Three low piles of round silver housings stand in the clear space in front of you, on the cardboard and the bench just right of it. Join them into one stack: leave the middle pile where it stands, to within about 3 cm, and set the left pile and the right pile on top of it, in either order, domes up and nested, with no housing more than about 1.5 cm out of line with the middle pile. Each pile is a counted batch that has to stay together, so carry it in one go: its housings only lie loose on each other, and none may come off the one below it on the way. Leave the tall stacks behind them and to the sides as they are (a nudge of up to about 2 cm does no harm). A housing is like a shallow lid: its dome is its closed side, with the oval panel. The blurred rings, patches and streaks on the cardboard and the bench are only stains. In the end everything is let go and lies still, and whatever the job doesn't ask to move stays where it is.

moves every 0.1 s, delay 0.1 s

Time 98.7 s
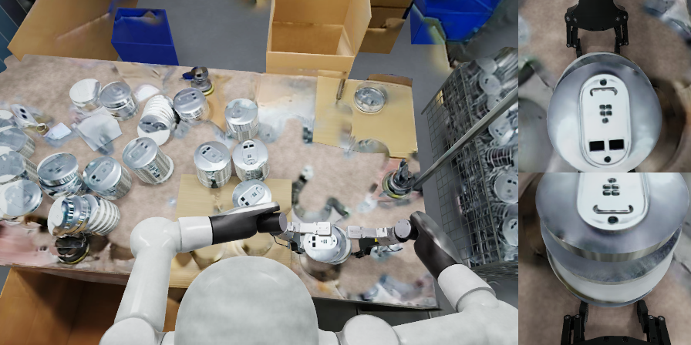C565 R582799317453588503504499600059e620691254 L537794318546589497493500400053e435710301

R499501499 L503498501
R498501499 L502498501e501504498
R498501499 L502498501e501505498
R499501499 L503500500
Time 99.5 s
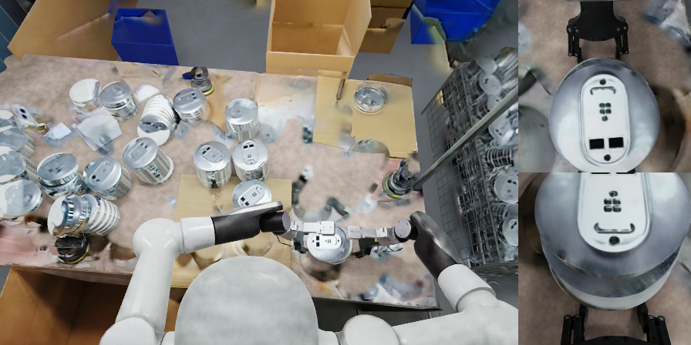C565 R582799317453588503504499600059e620691254 L539792318547588497493500400053e437710300

R499501499 L498501500
R499501499
R498501499
R498501499
R499501499
R499501499
R499501499
R498501499
R498501499
R499501499 L501500500
R499501499 L503499500
R499501499 L504498500
R498501499 L504497499
R498501499 L504497500
R499501499 L505496500
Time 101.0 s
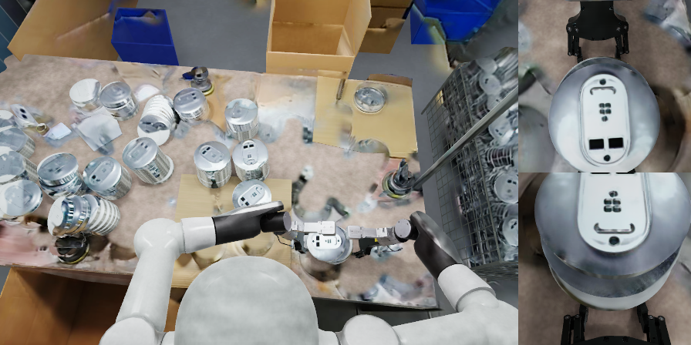C565 R582799317453588503504499600059e620691254 L540792318546589497493500400053e437710300

R499501499 L506496500
R499501499 L507495500
R498501499 L507495500
R498501499 L506495501
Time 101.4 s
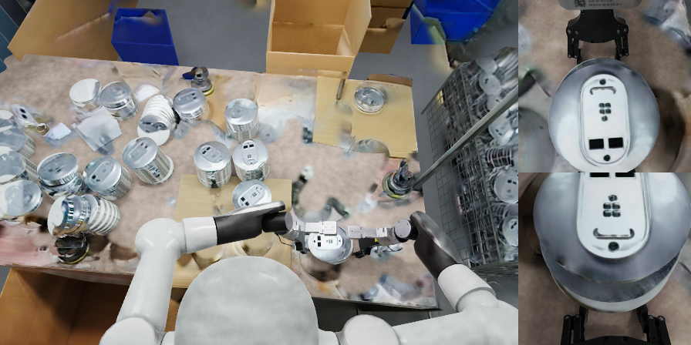C565 R582799317453588503504499600059e620691254 L541792318546589497493500400053e438710300

R499501499 L506495501
R499501499 L506495501
R499501499 L506495501
R498501499 L506495501
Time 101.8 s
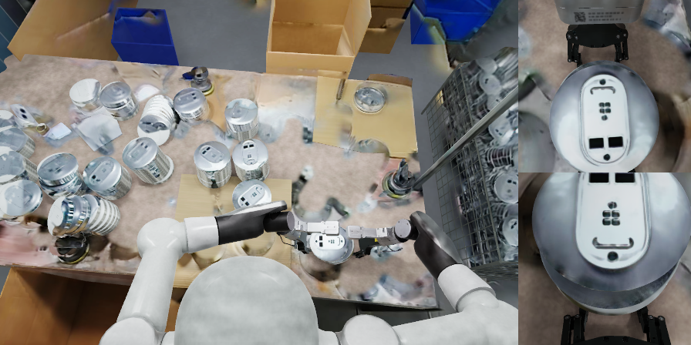C565 R582799317453588503504499600059e620691254 L542791318546589496493500400053e439710300

R498501499 L505496501
R499501499 L504496501e501503498
R499501499 L504496501
R499501499 L504497499
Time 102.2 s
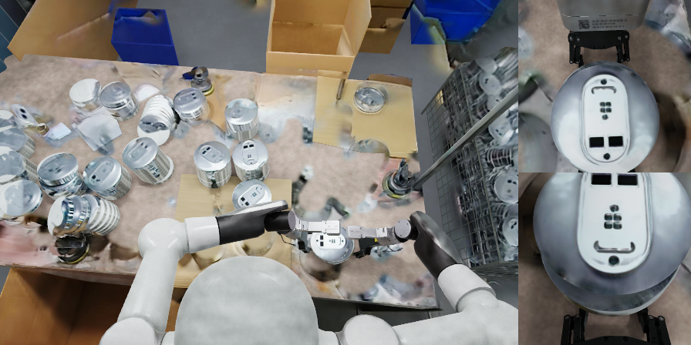C565 R582799317453588503504499600059e620691254 L542791319546589497493500400053e440710300

R498501499 L503498499
R498501499 L503498499
R499501499 L503498499
R499501499 L503498499
R498501499 L503498499
R498501499 L503498499
R499501499 L503499499
R499501499 L503499499
R498501499 L503498499
R498501499 L503498499
R497501499 L503498499
R496501499 L503497498
R495501499 L503497498
R494501499 L502497498
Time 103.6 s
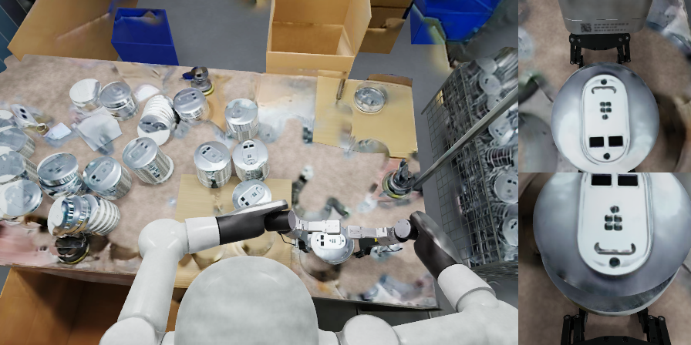C565 R582800317454589503504499600059e620691254 L543790319546589497494500400053e440711300

R492501499 L502497498
R491501499 L502496499
R490501498 L502497499
R489501498 L502497499
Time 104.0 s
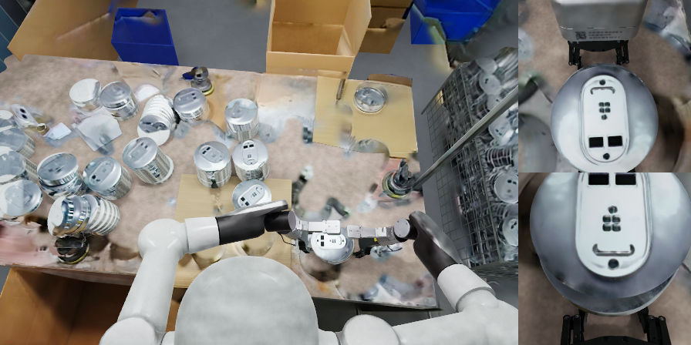C565 R582800317455589503505500600060e620691254 L543790318546589497493500400053e440711300

R489501498 L502497499
R489501498 L502497499
R489501498 L502497499
R489501498 L502497499
R489501498 L502498499
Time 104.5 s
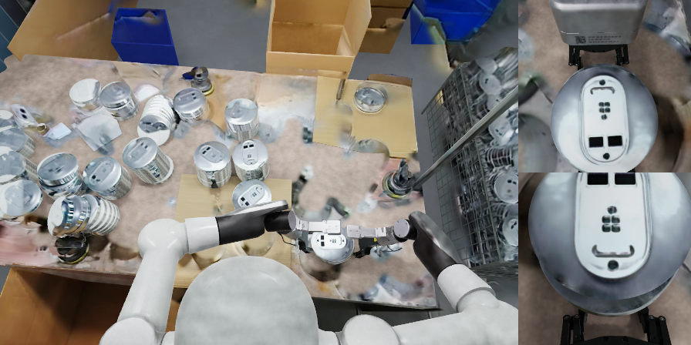C565 R582800317455589503505499600060e620691254 L543790318546589497493500400053e440711300

R489501498 L502498500
R489501498 L502499500
R489501498 L502499499
R489501498 L501499499
R489501498 L501499499
R489501498
R489501498
R489501498
R489501498
R492501498 L502499499
R495501498 L503499499
R498501498 L505498499
R501501498 L506498499
R500501498 L506498499
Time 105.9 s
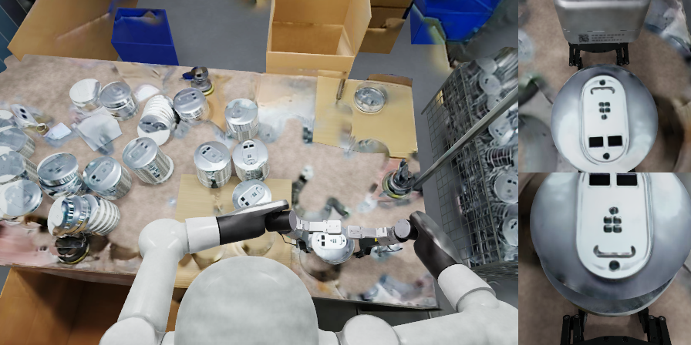C565 R582800317454589503504499600060e620691254 L543789318546589497493500400053e440711300

R498501498 L505498499
R497501498 L500501501
R497501498 L501501500
R498501498
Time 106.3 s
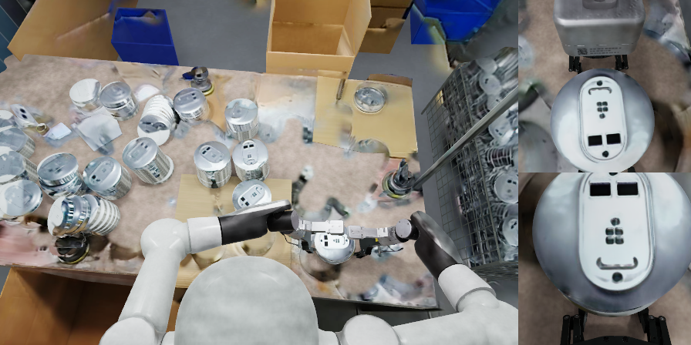C565 R582800317454589503504499600060e620691254 L545788318547588497493500400053e441711300

R498501498
R498501498
R498501498
R498501498
R498501498
R498501498
R498501498
R498501498
R498501498
R498501498
R498501498
R498501498
R498501498 L501500499
R498501498 L503500499
R498501498 L504500498
R498501498 L504500497
